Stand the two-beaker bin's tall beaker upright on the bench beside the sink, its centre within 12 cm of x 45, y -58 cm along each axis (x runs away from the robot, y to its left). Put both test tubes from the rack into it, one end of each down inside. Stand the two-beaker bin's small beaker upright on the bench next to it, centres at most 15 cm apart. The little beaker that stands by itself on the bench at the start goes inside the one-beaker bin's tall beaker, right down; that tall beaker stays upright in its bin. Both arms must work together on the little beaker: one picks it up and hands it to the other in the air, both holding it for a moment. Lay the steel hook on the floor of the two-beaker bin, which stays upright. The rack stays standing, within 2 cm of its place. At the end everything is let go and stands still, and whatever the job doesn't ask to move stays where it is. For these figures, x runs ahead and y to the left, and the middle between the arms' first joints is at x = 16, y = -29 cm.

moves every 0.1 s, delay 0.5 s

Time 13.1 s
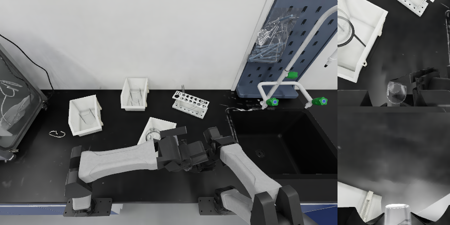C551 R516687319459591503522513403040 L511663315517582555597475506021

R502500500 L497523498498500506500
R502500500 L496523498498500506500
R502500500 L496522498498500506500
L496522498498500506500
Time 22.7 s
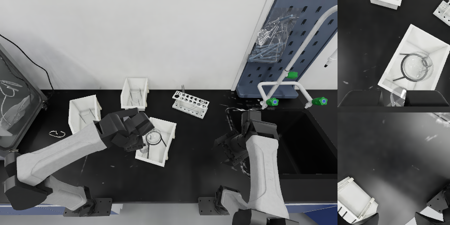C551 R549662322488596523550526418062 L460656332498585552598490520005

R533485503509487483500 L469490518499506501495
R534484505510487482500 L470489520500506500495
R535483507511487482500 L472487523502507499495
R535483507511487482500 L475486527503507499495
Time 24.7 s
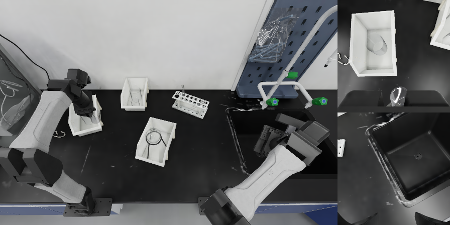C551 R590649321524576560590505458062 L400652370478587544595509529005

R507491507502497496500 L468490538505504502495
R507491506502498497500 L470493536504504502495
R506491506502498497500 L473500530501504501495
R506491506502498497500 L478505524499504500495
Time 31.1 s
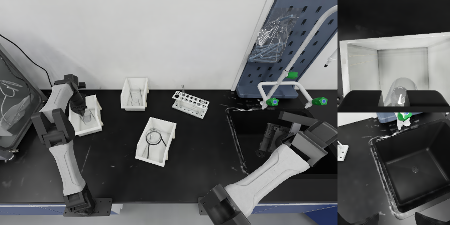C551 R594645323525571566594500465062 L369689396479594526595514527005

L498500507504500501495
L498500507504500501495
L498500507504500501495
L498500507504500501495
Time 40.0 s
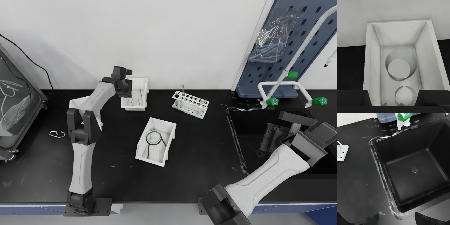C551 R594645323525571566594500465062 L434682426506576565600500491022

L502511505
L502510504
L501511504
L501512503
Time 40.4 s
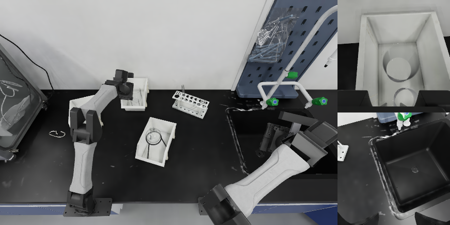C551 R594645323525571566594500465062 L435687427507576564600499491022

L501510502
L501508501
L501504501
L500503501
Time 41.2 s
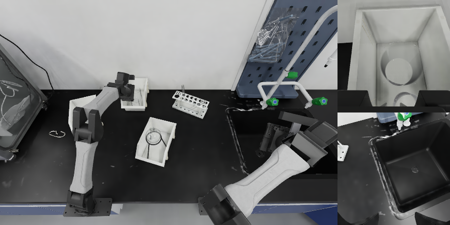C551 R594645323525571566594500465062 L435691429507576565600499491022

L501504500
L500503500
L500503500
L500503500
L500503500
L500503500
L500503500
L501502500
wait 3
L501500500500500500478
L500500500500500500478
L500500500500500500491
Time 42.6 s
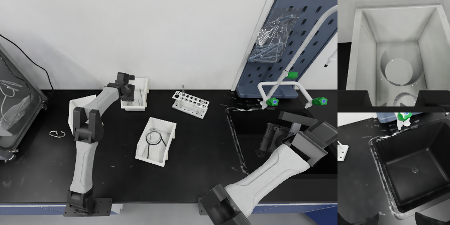C551 R594645323525571566594500465062 L435692429507576565600499490022

L499501499499500500494
L499501499499500500494
L499501499499500500494
L499481497
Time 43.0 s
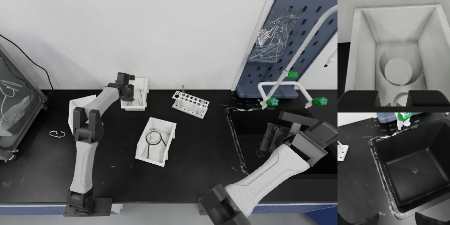C551 R594645323525571566594500465062 L436692429507576565600499490007

L500461495500501500494
L501451495
L502448494502501500495
L505446490502501499495
L506445484500502499495
L511434476501503498495
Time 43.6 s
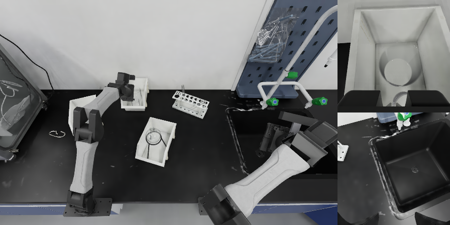C551 R594645323525571566594500465062 L436690429507576565600499491006

L514427471503504497495
L523439457501505497495
L529440447500505497495
L522444457502504497495
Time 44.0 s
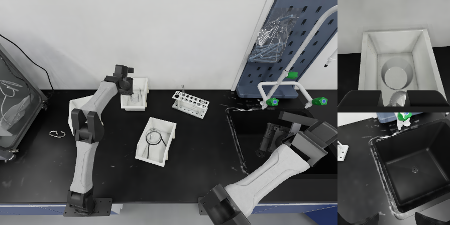C551 R594645323525571566594500465062 L437677429508574567599499490005

L522448463504503497495
L519459466503502498495
L519468464
L524468462501502499495
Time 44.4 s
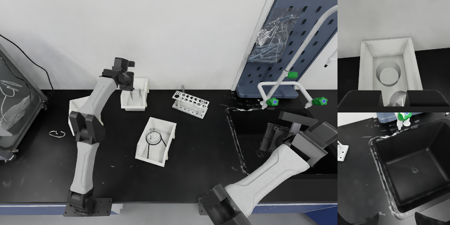C551 R594645323525571566594500465062 L444664423512573567599497486005

L526466461502501499495
L523464461503501499495
L522464462503500499495
L521466463503500499495
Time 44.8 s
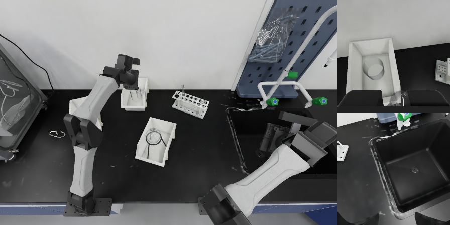C551 R594645323525571566594500465062 L454655415518571568598495480005

L520469464
L520472462502500499495
L520474462
L518474463502499500495
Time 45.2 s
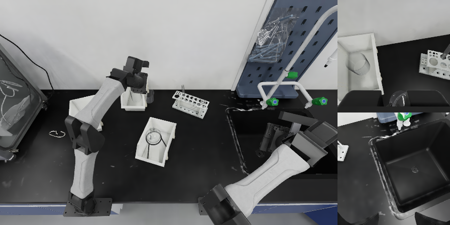C551 R594645323525571566594500465062 L467652405522571567597493475005

L519474464502499500495
L519474463502500500495
L518473465
L517473465503499499495
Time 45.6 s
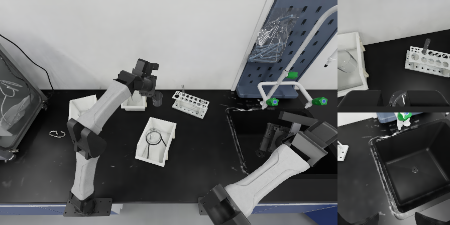C551 R594645323525571566594500465062 L479650396525571566595493471005

L517473466503499499495
L517476467503499499495
L515478466503500500495
L514483465502500500495
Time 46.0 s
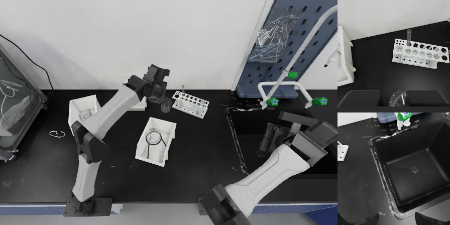C551 R594645323525571566594500465062 L490651386527572564594493468005

L512486465
L509492464501499501495
L506498463501499502495
L503500463501500502495
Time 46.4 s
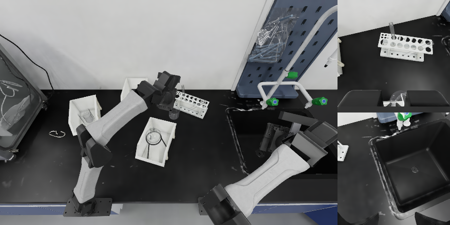C551 R594645323525571566594500465062 L500650375529572563593494464005

L503495465502500500495
L504490468504500497495
L505487471505500494495
L505490473506500494495
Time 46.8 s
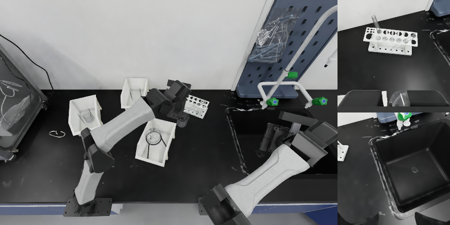C551 R594645323525571566594500465062 L509654363529574560592495461005

L506494474506500493495
L507496476506500493495
L507499478505500493495
L508500480505500493495
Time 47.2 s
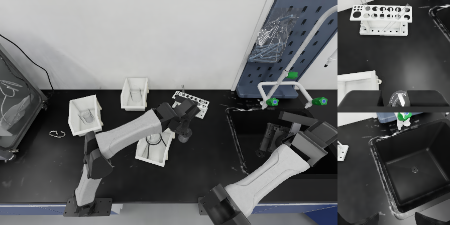C551 R594645323525571566594500465062 L511664350526579556590501457005

L508501482505500492495
L507504485505500492495
L507503489505500491495
L508500494505499491495
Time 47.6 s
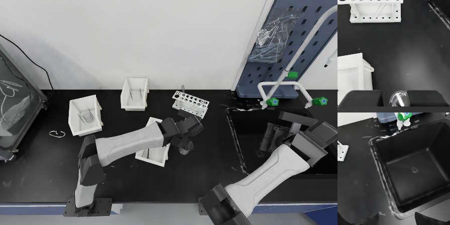C551 R594645323525571566594500465062 L512673339525580554589503454005

L509491499505499490495
L510488503506498490495
L508488505506498491495
L506490506505498492495
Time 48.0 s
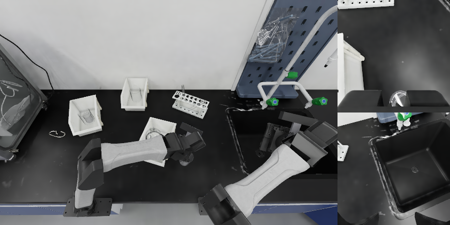C551 R594645323525571566594500465062 L513685330525581552587505451005

L505489506504498493495
L505489506504499493495
L503491505504499494495
L501493504503499496495
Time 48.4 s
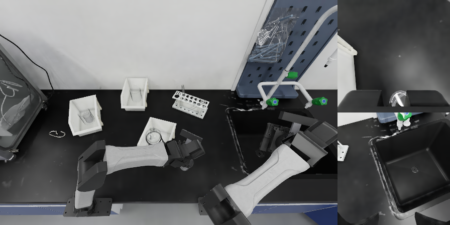C551 R594645323525571566594500465062 L514690329527580553587503451005

L498495503503499497495
L496498502
L495498502
L493497501
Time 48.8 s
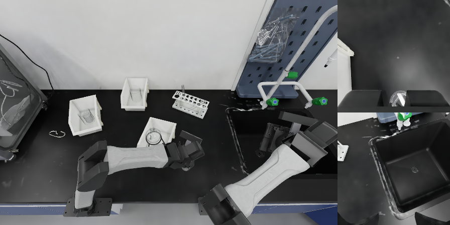C551 R594645323525571566594500465062 L515692329530578555588500452005

L492496500
L491497499
L490497499
L490496499
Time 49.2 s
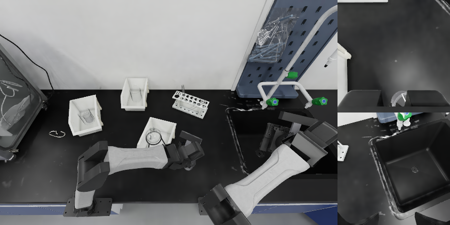C551 R594645323525571566594500465062 L517692330532576556588498452006

L490496499
L490496499
L490496499
L490496499
L490496499
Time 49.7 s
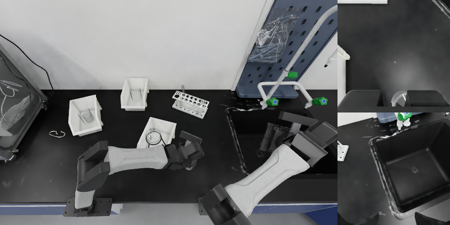C551 R594645323525571566594499465062 L517692330533576556588497452006

L492497500
L493497500
L494497500
L494497500
L494497500
L494497500
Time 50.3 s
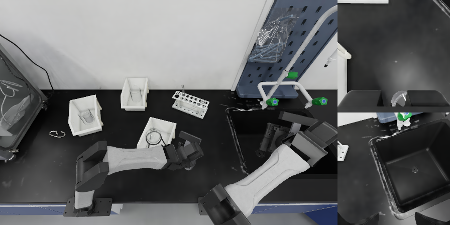C551 R594645323525571566594499465062 L516692330533576556588497453006

L495497500
L495497500
L495497500
L496497500
L496497500
L496497500
L495497500
L496497500
L496497500
L496497500500500502517
L496497500500500502517
L496497500500500502515
L499495501
L502494502
L503494502
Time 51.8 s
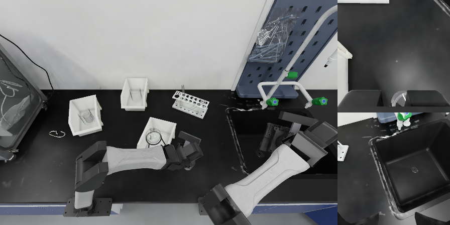C551 R594645323525571566594499465062 L516692330532576557588498453006

L503494502
L503494502
L502473500
L501452498
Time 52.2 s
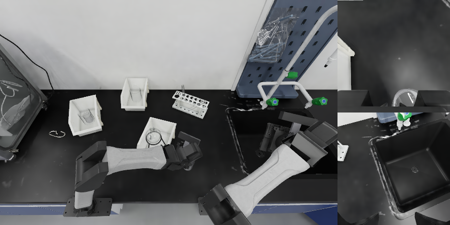C551 R594645323525571566594499465062 L514693330530577556588500453020

L502430498
L505414499502500494500
L502414512503500494500
L494425524503500497500
L488442540
L483453551502500502500
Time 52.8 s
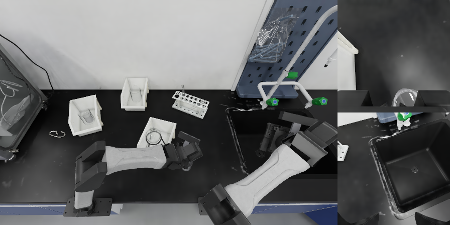C551 R594645323525571566594499465062 L513687329527579555588503453020

L485469552501501503500
L490484544500503504500
L494495536499504505500
L494497535499505504500
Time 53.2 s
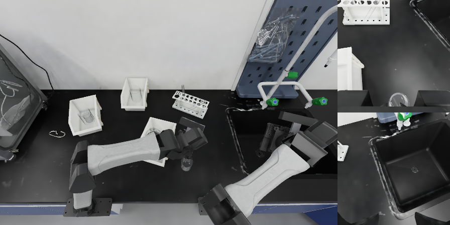C551 R594645323525571566594499465062 L515661334533574559588498453020

L493494537500505501500
L491492539500504500500
L488494542501503499500
L487497542501504498500
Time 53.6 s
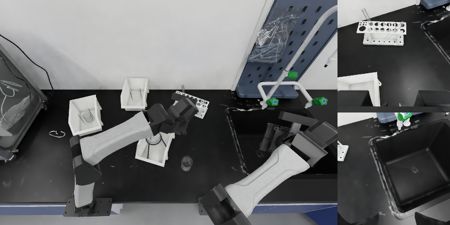C551 R594645323525571566594499465062 L509650351530571563590500457020

L487501539501505498500
L488502540502505497500
L488503542504505495500
L489503542505505494500
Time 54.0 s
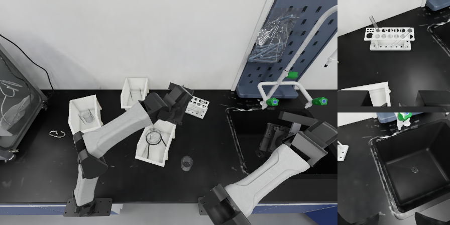C551 R594645323525571566594499465062 L504647363529571564590503456020

L487500542506505493500
L487489543508505491500
L487483543510505490500
L486481543511505490500
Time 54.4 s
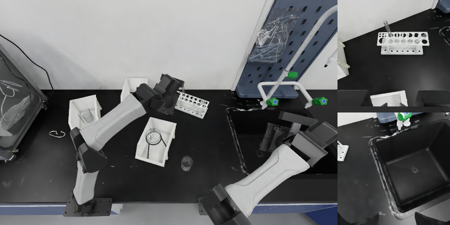C551 R594645323525571566594499465062 L495648374527572564590505457020

L485482542511505490500
L485482541511505490500
L483483542511505491500
L482483543511505491500
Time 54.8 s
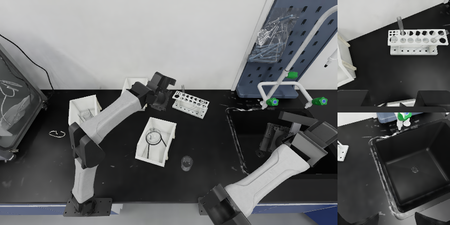C551 R594645323525571566594499465062 L486655385526573563590505457020

L483483543511505491500
L482488543511505492500
L482493543510505493500
L483498544509505494500
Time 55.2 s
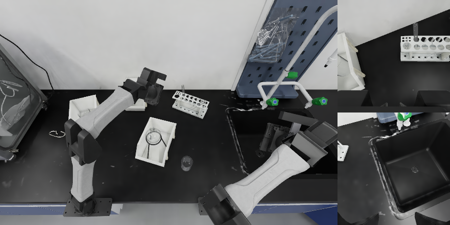C551 R594645323525571566594499465062 L477657395528570565590504457020

L483504545508505494500
L482508547507505495500
L483506548508505495500
L482500549510505494500
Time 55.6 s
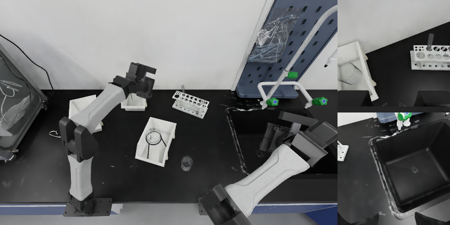C551 R594645323525571566594499465062 L468654406531565570590502457020

L483497550511505494500
L483496550512505494500
L484502550511505495500
L486508546510505495500
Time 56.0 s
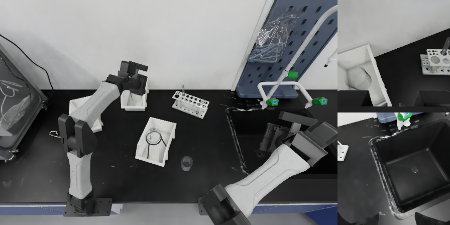C551 R594645323525571566594499465062 L458659415532564570590501457020

L489510542509504496500
L493507535509504496500
L499505530509504496500
L503503526510504497500
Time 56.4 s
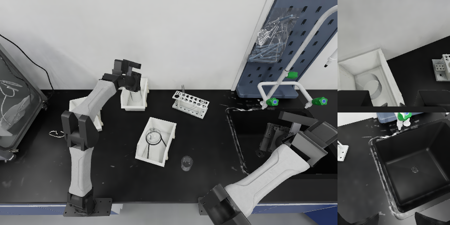C551 R594645323525571566594499465062 L450662427534560572590500457020

L504503525509504497500
L503505523508503497500
L503509521507503497500
L502509519506503498500
